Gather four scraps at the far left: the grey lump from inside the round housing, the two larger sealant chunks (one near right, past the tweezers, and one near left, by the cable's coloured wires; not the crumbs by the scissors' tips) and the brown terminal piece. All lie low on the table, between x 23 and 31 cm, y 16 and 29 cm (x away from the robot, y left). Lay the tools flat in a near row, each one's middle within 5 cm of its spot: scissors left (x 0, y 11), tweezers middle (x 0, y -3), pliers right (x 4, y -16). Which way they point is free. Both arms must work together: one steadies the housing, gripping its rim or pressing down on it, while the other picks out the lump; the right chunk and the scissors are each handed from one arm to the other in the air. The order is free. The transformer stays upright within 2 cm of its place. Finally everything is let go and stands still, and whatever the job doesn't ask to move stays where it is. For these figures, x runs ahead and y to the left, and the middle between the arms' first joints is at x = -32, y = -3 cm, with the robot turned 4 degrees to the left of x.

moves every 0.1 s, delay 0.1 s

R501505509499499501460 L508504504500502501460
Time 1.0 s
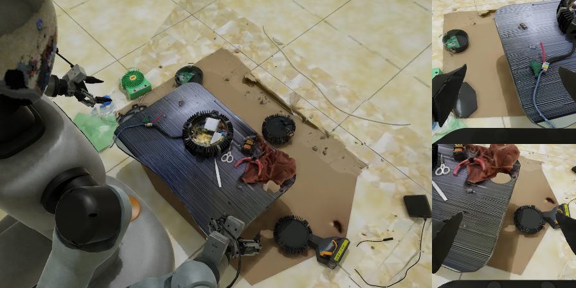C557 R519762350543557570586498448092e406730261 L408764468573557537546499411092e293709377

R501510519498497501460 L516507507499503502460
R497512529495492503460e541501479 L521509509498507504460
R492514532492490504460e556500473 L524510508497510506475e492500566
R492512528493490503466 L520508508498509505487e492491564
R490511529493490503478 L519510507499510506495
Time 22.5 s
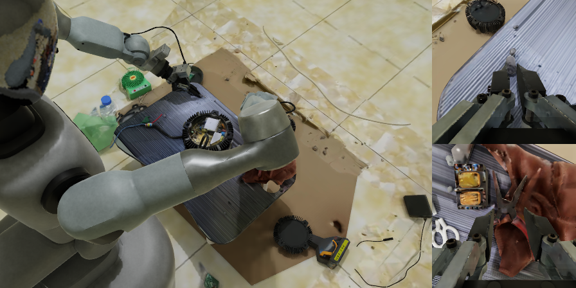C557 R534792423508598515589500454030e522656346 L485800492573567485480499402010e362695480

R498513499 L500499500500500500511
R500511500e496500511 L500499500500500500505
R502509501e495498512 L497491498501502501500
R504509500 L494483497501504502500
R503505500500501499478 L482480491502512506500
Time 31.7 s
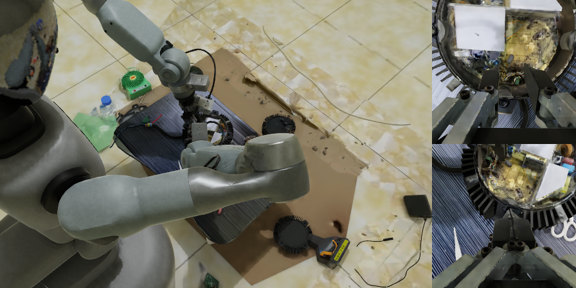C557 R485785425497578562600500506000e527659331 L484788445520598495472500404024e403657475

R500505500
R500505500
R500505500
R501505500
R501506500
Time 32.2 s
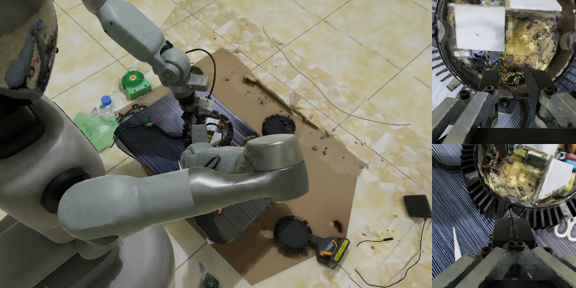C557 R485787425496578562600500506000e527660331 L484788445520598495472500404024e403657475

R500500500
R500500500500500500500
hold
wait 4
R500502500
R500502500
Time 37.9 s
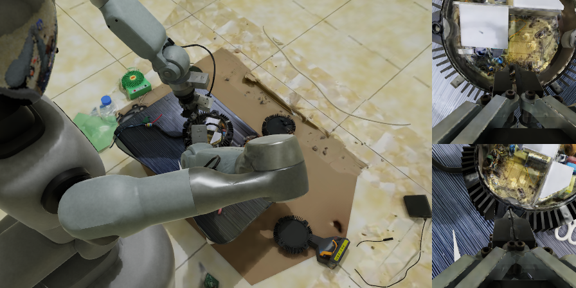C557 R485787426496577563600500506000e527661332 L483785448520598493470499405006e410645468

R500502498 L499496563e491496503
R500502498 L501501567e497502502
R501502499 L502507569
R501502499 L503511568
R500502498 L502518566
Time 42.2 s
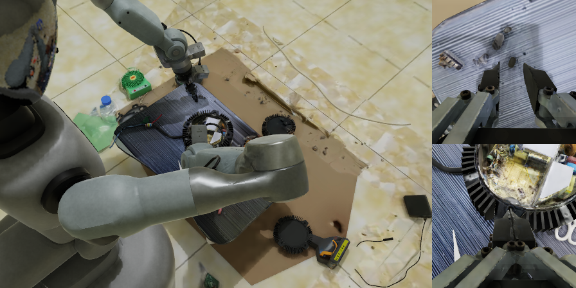C557 R485787426496577563600500506000e527661332 L480798487519598506532500405023e408654472

R501503498 L502504501e508500496
R501502498 L502504500e509498495
R501502498 L501503501
R500502498 L501503502
R500502498 L501503501
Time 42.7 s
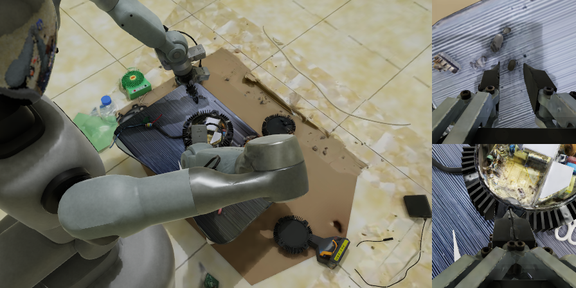C557 R485787426496577563600500506000e527661332 L480800487519598506532500405023e410655471

R501502498 L501503501
R501503498 L501504501
R500503498 L500505500
R501502498 L499506499
R501502498 L500500500
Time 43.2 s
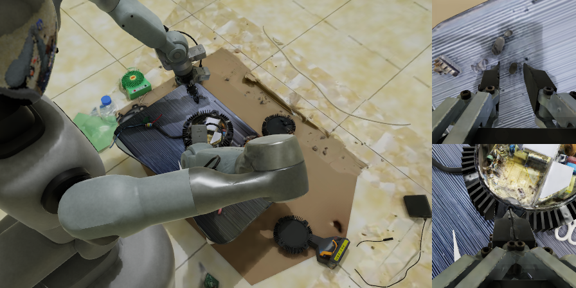C557 R485787426496577563600500506000e527661332 L481801487520598506532499405023e411655471

R500503498
R500502498
R501502498
R501502498 L500502500500500500476
R500502498 L500503500500500500476
R500502498 L500502500500500500485
R501502498 L501501501500500500494
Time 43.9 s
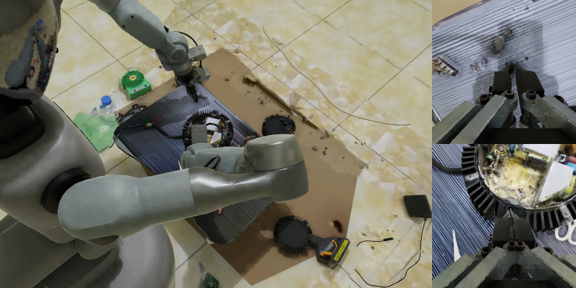C557 R485787426496577563600500506000e527661332 L481801487519598506532499405007e411656471

R501503498 L501501500500500500494
R500503498 L500501500500500499494
R501503498
R501502498
R501502498
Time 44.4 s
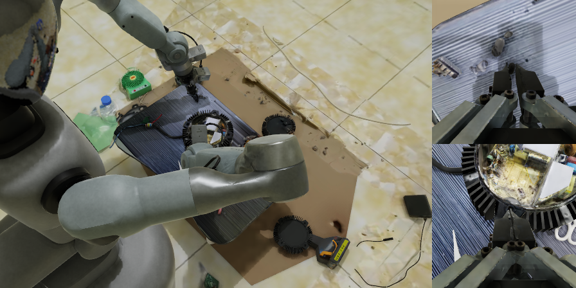C557 R485787426496577563600500506000e527661332 L481801487520598506532499405007e411655471

R500503498
R500502498 L500493502500502500494
R501502498 L500485504500503500494
R501502498 L505483519500513500494
R500502498 L508487530500523500494
R500502498 L508498537502520499494
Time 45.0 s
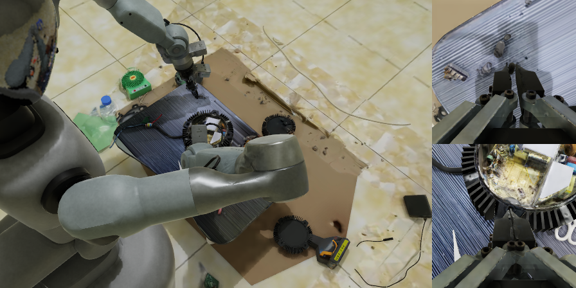C557 R485787426496577563600500506000e527661332 L482797490520598501516498401007e411654471

R501502498 L508507531502516499494
R501502498 L505512517501509500494
R500503498 L504509510
R500503498 L503504504
R501503498 L502500502
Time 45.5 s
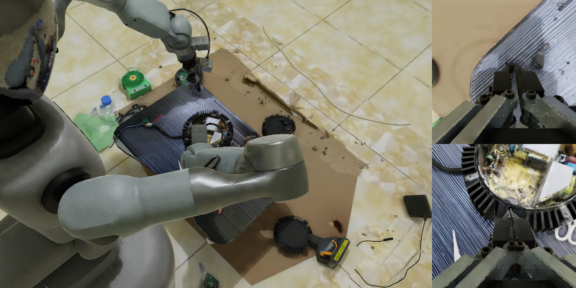C557 R485787426496577563600500506000e527661332 L483801500520598499497500400007e414660470

R501502498 L503498501
R501502498 L502498500
R500502498 L502499501
R500502498 L502499501
R501502498
R501502498
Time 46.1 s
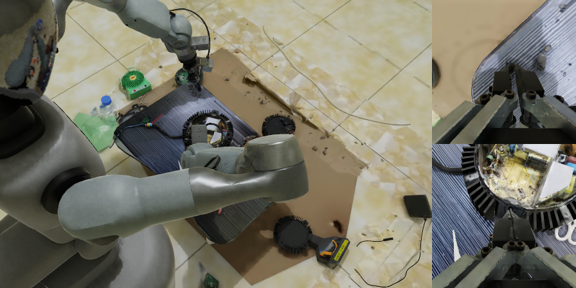C557 R485787426496577563600500506000e527660331 L484800500520598499497500400007e414660470

R500502498
R507495493498499500540 L500500500500500500518
R513487488496498500540 L500500500500500500518
R536492485491494498540 L500499500500500500514
R552501483486489497529 L500499500500500500505
R564513491485491495516e497489502 L498489495500502499500
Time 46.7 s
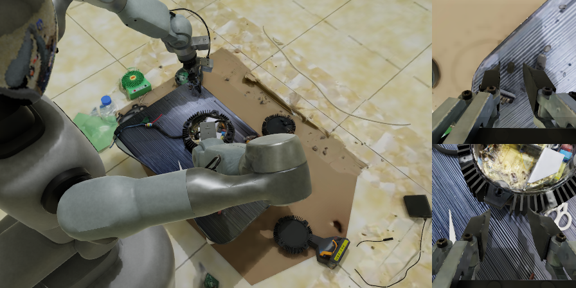C557 R495786418490586551598502517046e526654329 L484800500520598499497500400023e412658471

R559521498487491495508e499503516 L496480491499504498500
R532522508491494497500 L487475475499512493500
R514520514494497497500 L478475459498519489500
R499511510497497499500 L468481443495522488500
R500503505 L468484438495524488500e449484512
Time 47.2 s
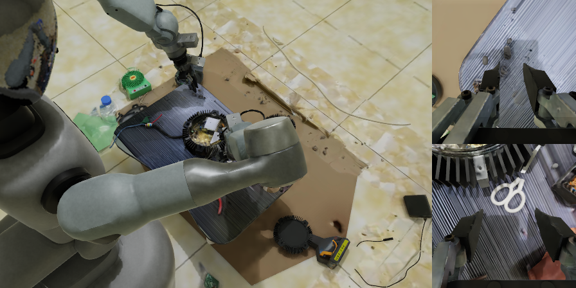C557 R509795420490593536596500527054e525653336 L480789489532594493475501403023e403648472

R501499502 L466487437493524489500e449493513
L472486436491523488500
L473487441491523489500
L472490445492521490500
L480493461494514493500e476507506
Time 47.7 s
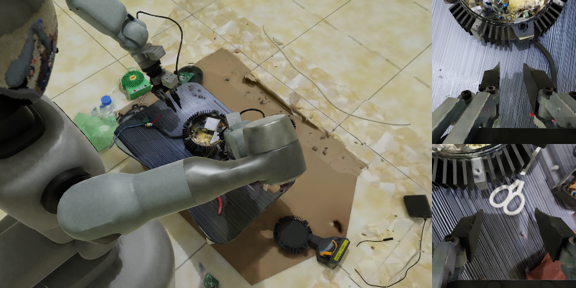C557 R509795420490593535596500527054e525654337 L463782457543582462433501426023e383644477

L486495472495509497500e481508505
L496496486497504498500
L500498495
hold
hold
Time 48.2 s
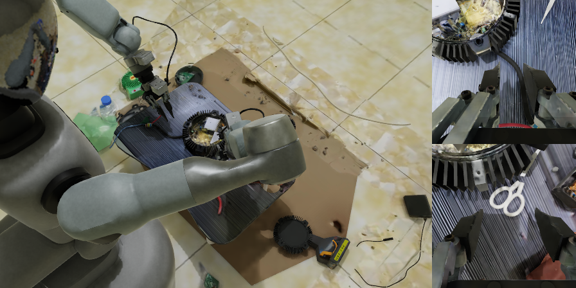C557 R509795420490593536596500528054e525654337 L460781450542579455427500431023e377646478

hold
R500503501
R499505501
R499506501
R499506502
R499506503
R499506502500501500500
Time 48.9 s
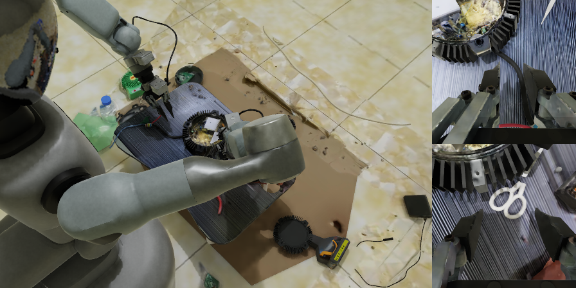C557 R509797421490593535596500528054e525655339 L460780450542579455427500431023e377646478

R499506502
R499506503
R499506503
R500505502
R500504501
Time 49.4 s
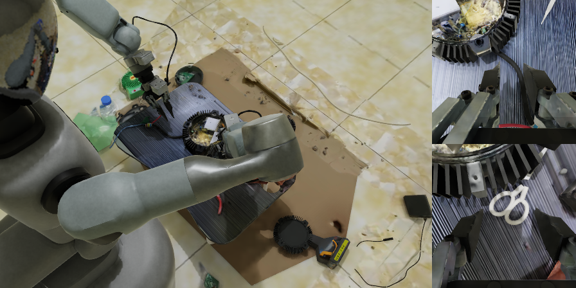C557 R508800422490593535596500527054e525658341 L460780450542579455427500431023e377646478

R500503501
R500504500
R500504500
R500505500
R500500500
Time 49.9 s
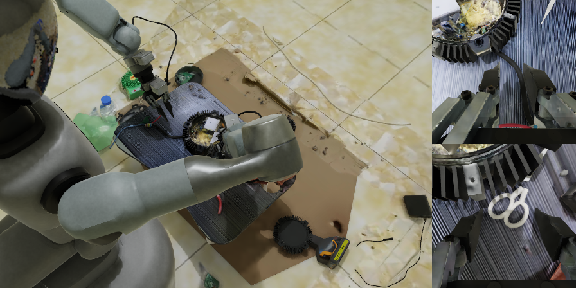C557 R508801423490593536596500527054e525658341 L460780450542579455427500431023e377646478

R500500500
hold
hold
R500501500500500500471
R500501500500500500471
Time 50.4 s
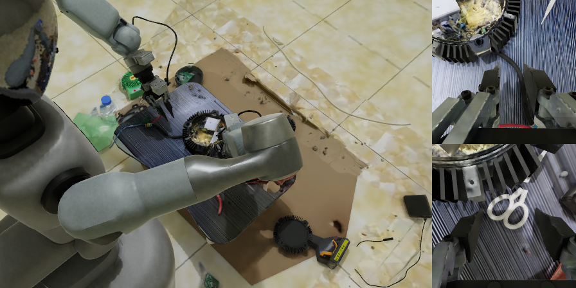C557 R508801423490593536596500527048e524658341 L460780450542579455427500431023e377646478

R500501499500500500479
R500501499500500500485
R500501499500500500485
R500501499500500500485
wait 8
R504494497
R508487497
R513478497
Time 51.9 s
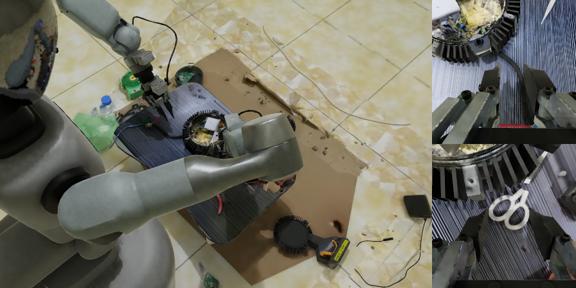C557 R509800423490593535596500527042e524657340 L460780450542579455427500431023e377646478

R515473497
R514469486501497500490
R511467477501494500490e501480463
R488469473500486500490e499481465
R465471475500478500490
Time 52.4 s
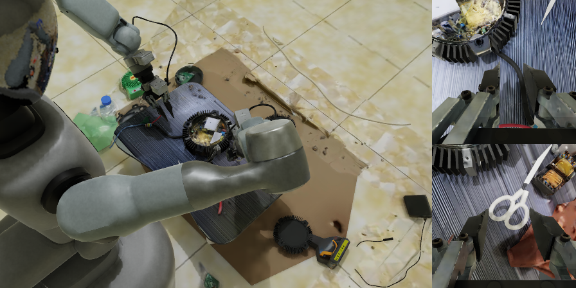C557 R514785414487593534593499538042e524647330 L460780450542579455427500431023e377646478

R444478480500473501490
R437484483500472501490
R432492490500471501490e498497511 L502497488499502499500
R432497495500470501490e499504520 L504494477498505498500
R444506509500474501490 L509494459495509496500
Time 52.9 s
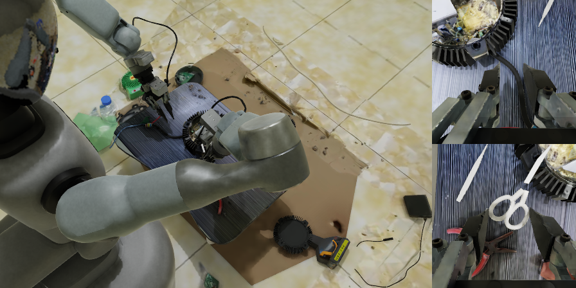C557 R487779407473593525566499575042e522641329 L460780447542578454426499433023e378647479

R457513519500478501490 L512495448494512494500
R481516522500485500490 L510503457495510496500e512519504
R497514522501490500490e498517526 L510510473496506498500e511522505
R504507514501495500490e501512510 L506508490
R501501507 L503503499
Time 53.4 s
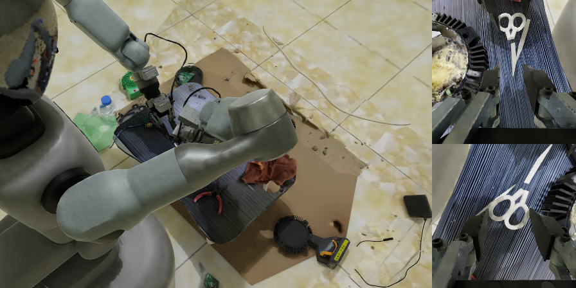C557 R473785414466593515540500592042e520647346 L464780428539571441417499444023e383653480

R500499503 L502500502
R500499502 L502500501
R500499502
R499498501
hold
hold
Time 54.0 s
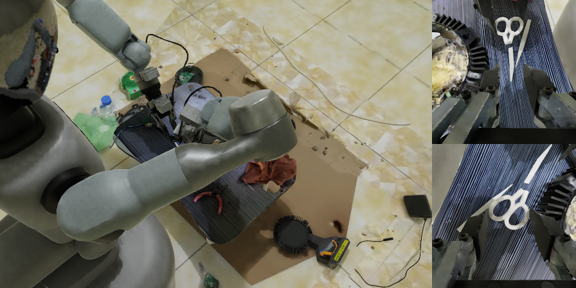C557 R474785415466593515540500592042e520648346 L465781428539571441417499445023e384654480

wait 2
L502504497
L504508493
L505509492
L505508493
L504507494
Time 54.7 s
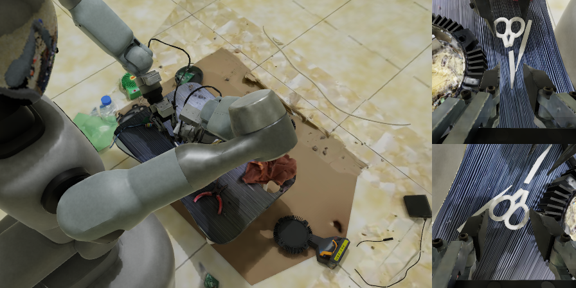C557 R473785415466593515540500592042e520648346 L467783425539571441417499445023e387656480

L504507494
L502504497501500500476
L501501500501500500476
L500500500500500499485
L501500500500500499495e496503501
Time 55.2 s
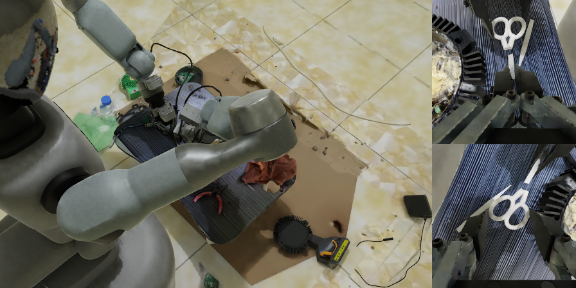C557 R474785415466593515540499592042e520648346 L468786424538571442417500445005e389657479

L500499500500500500495
L500499501500500500495
hold
hold
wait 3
R500501500500500500516
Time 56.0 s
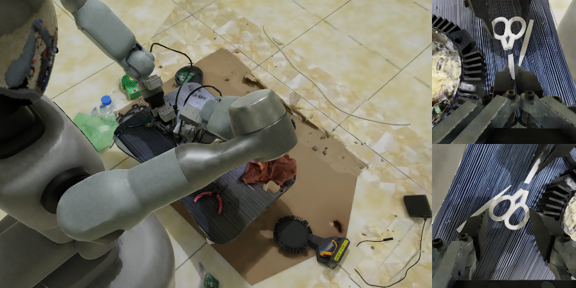C557 R473785415466593515540500592042e520648346 L468786424539571441417500445005e388658480

R500500500500500500516
R501500500500500499513
R502499501500500499505
R506492497500502500500
R509486493500504500500
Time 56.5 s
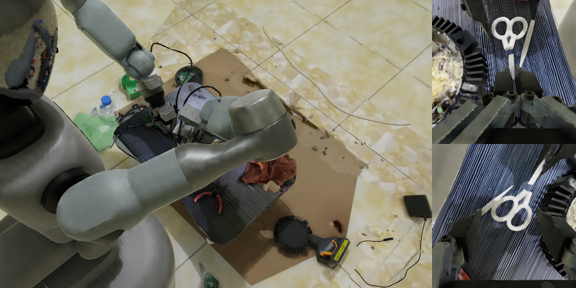C557 R473784415466593515540500592057e521647344 L468785424539571442417500445005e387658480

R514482481500515500518 L490501508500498500495
R515481471500525500518 L481501517
R514483461500529500514e510500425 L461511524500493501495
R512484458500530501505e506505420 L448519525500489501495e442512506
R509485460500529502500 L447529518499489501495e447520505
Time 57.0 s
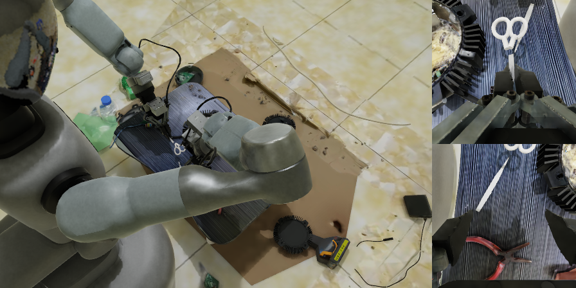C557 R483776400476593528575500566075e523644318 L454789434544572446422501437005e377659481

R510486462500527501500 L458532510499490501495
R507490472500519500500 L476526504499495501495
R503493481500512500500e491494474 L489518500
R502496491500505500500e494490491 L499509502
R501499496 L501503501
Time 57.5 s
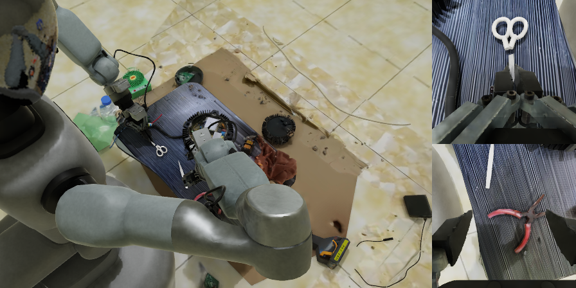C557 R487771388485593534592500540075e521645295 L443800436548571449428499431005e365666483

hold
Le496502500
Le496502500
hold
hold
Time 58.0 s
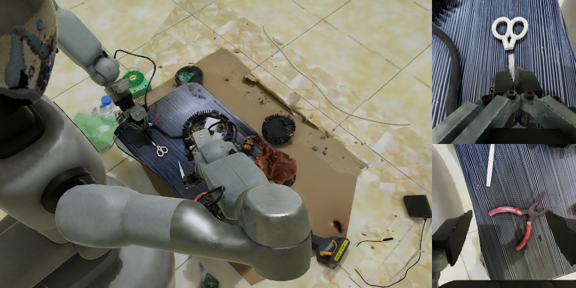C557 R487771388485593534592500540075e521645295 L444800436549571449428500431005e365667483

hold
L500500500500500500514
L500499500500500500513
L500499500500500500510
hold
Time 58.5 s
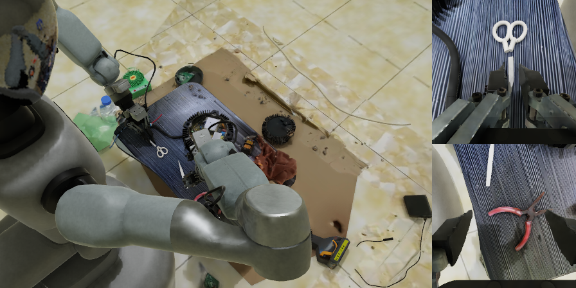C557 R487771388485593534592500540075e521644295 L443800437548571449428500431016e364666482

L500488501
L500478502
L500464508500500500540
L499455513500500500540
L501462514500500499533e465486491
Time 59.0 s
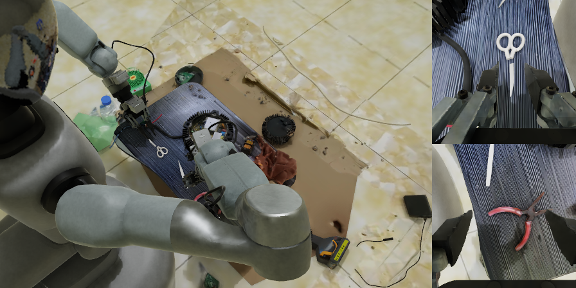C557 R487771388485593534592500540075e521644295 L443789439548572449427500431036e358661481

L500474509500500500514e471495493
L500487504500500500505
L503494500
hold
hold
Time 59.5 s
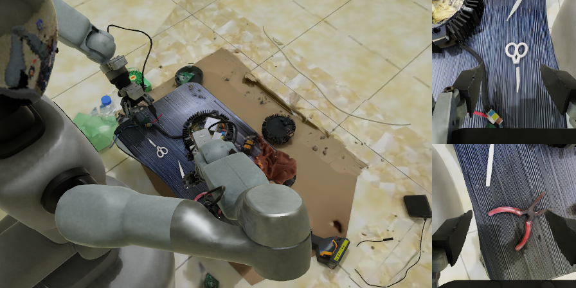C557 R487771388485593534592500540075e521644295 L443780443548572449427500431059e349657479

hold
hold
hold
hold
hold
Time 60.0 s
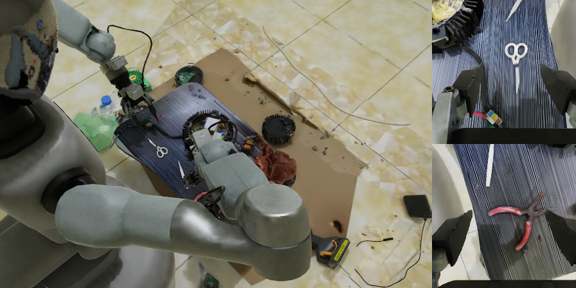C557 R487771388485593534592500540075e521644295 L443780443548571449427500431059e349657479

hold
hold
hold
hold
hold
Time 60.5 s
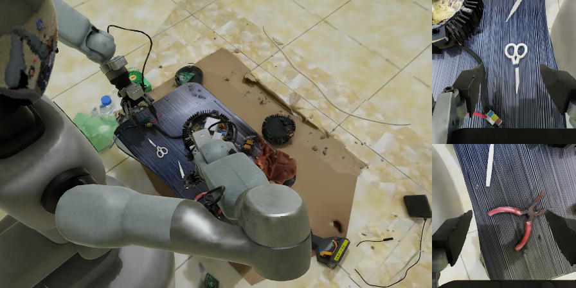C557 R487771388485593534592500540075e521644295 L443780443548571449427500431059e349657479

done
